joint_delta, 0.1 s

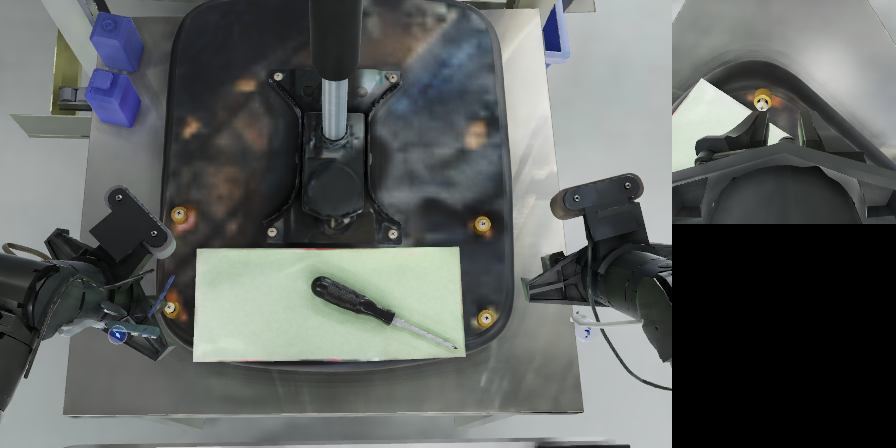R joints 11 59 -50 2 60 -3, 230 -250 140, 41 8 -91, -21 98 0, 37. L joints -17 65 -52 -7 67 32, 207 206 120, 21 -19 -96, 72 69 2, 23. Camera 27 3 919, 30 0 -95, -2 -100 0

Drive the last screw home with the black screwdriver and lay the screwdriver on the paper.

R577536467502528496501 L532478505508481446501
